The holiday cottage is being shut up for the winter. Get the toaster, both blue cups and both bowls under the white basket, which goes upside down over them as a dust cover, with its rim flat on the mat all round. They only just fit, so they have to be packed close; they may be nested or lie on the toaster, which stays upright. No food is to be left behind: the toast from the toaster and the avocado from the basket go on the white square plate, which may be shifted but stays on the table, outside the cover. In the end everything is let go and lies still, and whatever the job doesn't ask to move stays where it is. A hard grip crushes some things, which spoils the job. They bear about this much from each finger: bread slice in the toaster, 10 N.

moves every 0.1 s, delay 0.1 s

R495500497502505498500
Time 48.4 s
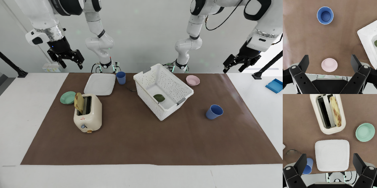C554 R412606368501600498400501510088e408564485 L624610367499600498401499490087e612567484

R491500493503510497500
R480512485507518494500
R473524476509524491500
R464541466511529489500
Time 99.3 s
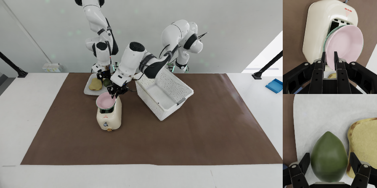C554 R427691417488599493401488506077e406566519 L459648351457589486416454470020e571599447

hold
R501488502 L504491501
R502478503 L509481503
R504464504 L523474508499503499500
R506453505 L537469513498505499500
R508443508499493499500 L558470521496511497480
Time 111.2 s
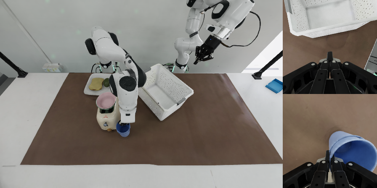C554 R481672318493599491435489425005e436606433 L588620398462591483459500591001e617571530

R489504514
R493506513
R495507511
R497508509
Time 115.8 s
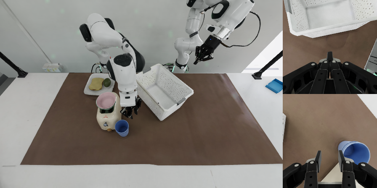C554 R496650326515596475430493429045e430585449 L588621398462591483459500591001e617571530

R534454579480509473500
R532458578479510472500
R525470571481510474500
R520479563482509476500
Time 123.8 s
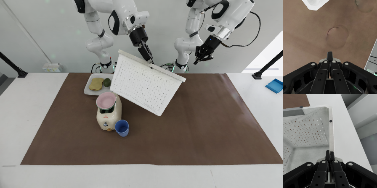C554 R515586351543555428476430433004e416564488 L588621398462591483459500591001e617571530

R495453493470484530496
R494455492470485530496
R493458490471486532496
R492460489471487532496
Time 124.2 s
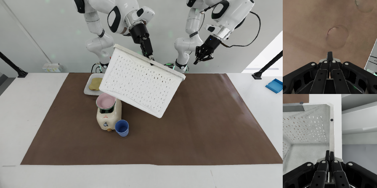C554 R514582350538549422505414449004e416564488 L588621398462591483459500591001e617571530

R492462488471488533495
R491463486471488535496
R491467485472490536496
R492470484472491536496
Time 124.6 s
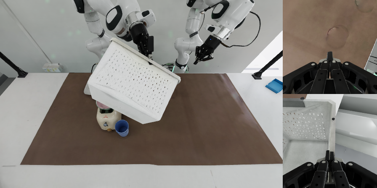C554 R512580347532541415539412473004e416564488 L588621398462591483459500591001e617571530

R493473483473492537496
R494475482473493537496
R494479481474494538496
R493481480475496539496
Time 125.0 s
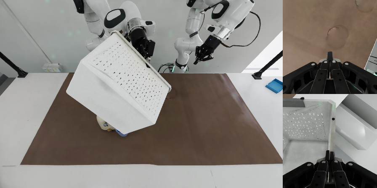C554 R508582344525530408573432498004e417565486 L588621398462591483459500591001e617571530

R490486478475499538496 L494501498500500502500
R488489477475501539496 L488503495499500503500
R485499475476503538496 L474506490498501506500
R481509474476505538496 L462509486497502507500
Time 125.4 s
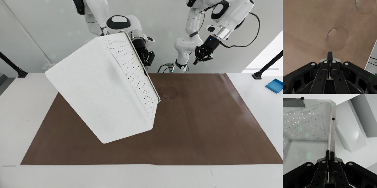C554 R505588339519521404592461510004e418565483 L586621398460590482458500591001e618571530

R477524474478507533496 L445514479496503510500
R474535475480508528496 L433518473495504513500
R474542478484508519496 L423523466495505515500
R474543480486507511496 L417527462495505515500
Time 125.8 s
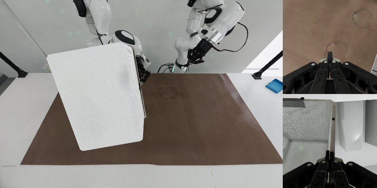C554 R498606332509509401599494509004e421567478 L571623393449583477459500591001e619571528

R477536483488505506496 L413528459495506515500
R480529485489504503496 L411528458495506515500
R483518487490503502496 L411528458495506516500
R485509488491503502496 L411527457494506516500
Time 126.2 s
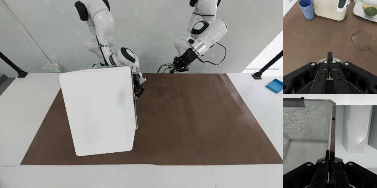C554 R491629328505504400600500505004e424570472 L546629384433569473463499593001e618567516

R489496490491502502496 L416523458494505514500
R492486491492502502496 L422519459495505512500
R494480491492501502496 L436514463496504509500
R495479491492501502496 L448510468496504507500
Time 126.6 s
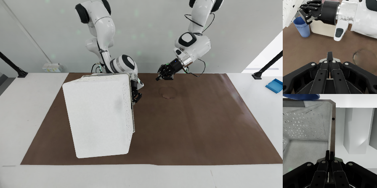C554 R487639327504503400600500504004e425572468 L524637376422556472465499594001e613565500

R496479492493501502495 L460506473497503505500
R496478492493502502496 L467503478497503504500
R497477492494502502496 L474501483498503503500
R497477493494502502496 L479500486498503502500
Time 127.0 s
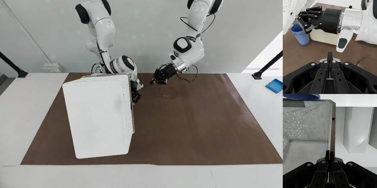C554 R487639327504502400600501504004e425572467 L515639371419551472467499594001e608566492

R497477493494502502496 L483500489498503501500
R497477493494502502496 L484500490
R498478493494502502496 L484501491
R501480495495501502496 L484501491
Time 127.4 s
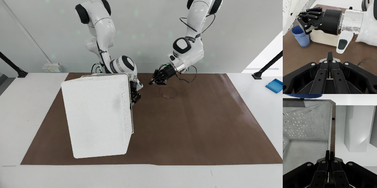C554 R486638326503500400600501503004e425572467 L514639371419551472467500594001e607566491

R503485497497500502495 L486502491
R504490498 L490502492
R502494499 L495501495
R501498500 L499499498
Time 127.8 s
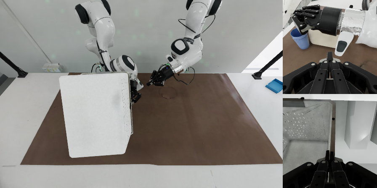C554 R486633325502496400600502502004e425572467 L510639368418550473469501595001e605566488

L501498502
L502497504
L502498504
L502498504
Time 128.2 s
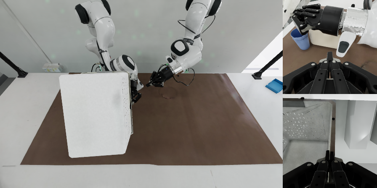C554 R486633325502496400600503502004e425572467 L510639367418550473469500595001e604567487

L502498504
L502498504
L502498504
L502498504
L502498504
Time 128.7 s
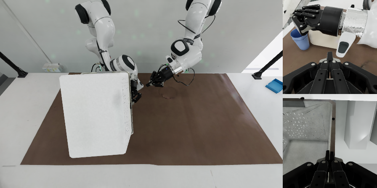C554 R487633325502496400600503502004e425572467 L510639368418550473469500595001e604567487

L502499503
L502501503
L502502503
L502502503
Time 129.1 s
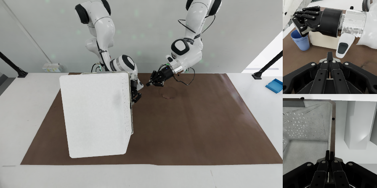C554 R487633325502497400600503502004e425572467 L510638368418550473469501595001e605567487

L501502502
hold
hold
hold
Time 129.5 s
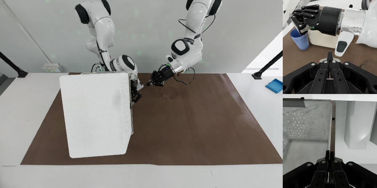C554 R486634325502497400600503502004e425572467 L511639369418550473469500595001e605566488

hold
R499510496501500500496
R500520491
R501533489503500500496
R502544487503500499496
R503551488503500499496
R504552489503500498496
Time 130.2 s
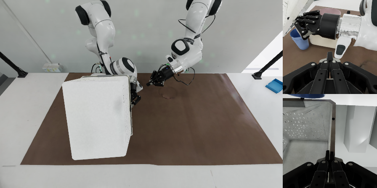C554 R486641324503500400600504503004e426573464 L511639369418550473469500595001e605566488

R504548492 L491503494500499501500
R504544494 L483506489499499503500
R504539496500501497496 L474511483498500504500
R505536498 L467517477498500504500
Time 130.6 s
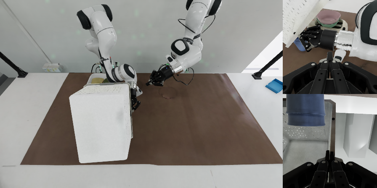C554 R485656323502504400600504503004e428577459 L509638369416547473469499595001e604567487

R506529500 L461521470498500504500
R507522500 L457522466498500504500
R507518500 L459520467498500504500
R506516500 L463518469498500504500
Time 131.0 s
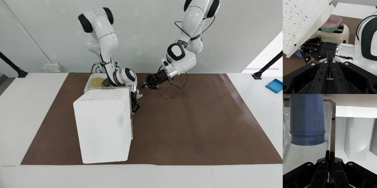C554 R485664324502506400600504502004e430580455 L501642365414542472469499595001e600568481

R506512500 L473513475
R505508499 L481509481
R505505499 L487505486
R505503499 L490503490
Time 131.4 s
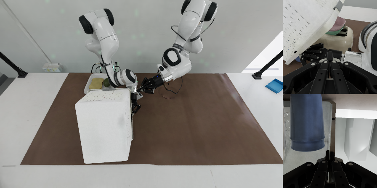C554 R485667324502506400600504502004e431581454 L495645360413539471468499595001e595571475

R505503499 L491503491
R505503499 L492504492
R505504499 L492505492
R503504499 L494505493
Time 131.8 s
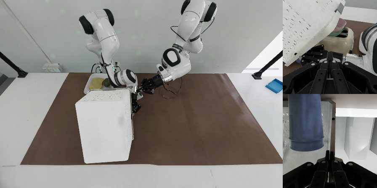C554 R486667324502504400600503502004e431581454 L494645359412539471468499595001e594571474

R501502498 L497504495
R500500497 L499502497
R499499497
R499499497 L502498501
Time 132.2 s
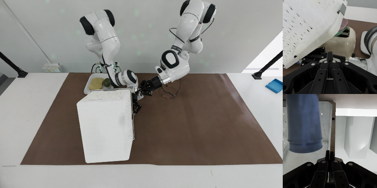C554 R487668324502503400600502502004e432582453 L492647358412539472469499595001e593572472

R500500498 L503498502
L502498502
L502498502
L502498503
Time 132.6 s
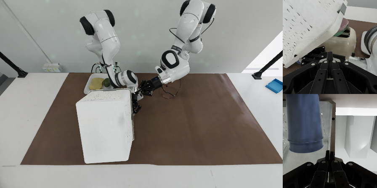C554 R486668323502503400600502502004e432582453 L493647357413539471469500595001e593572472

L502498503
L502498503
L501498503
R500501502 L492501501
R499501504 L484504500
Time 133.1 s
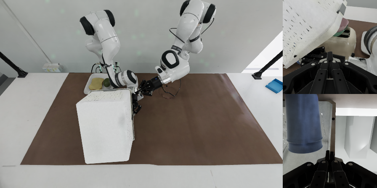C554 R487668323502503400600502502004e432582453 L492646357412539471469500595001e593572472

R499501504 L476505496
R499501504 L470506490
R499501504 L470506485
R499501504 L470508481
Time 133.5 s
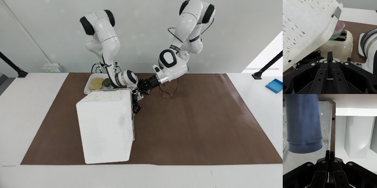C554 R487668323502503400600502502004e432582453 L486645359411538473471500596001e591573471

R499501504 L477505483
R499501504 L484502485501497498500
R499500503 L491502487502497498500
R498500503 L494503490502497498500
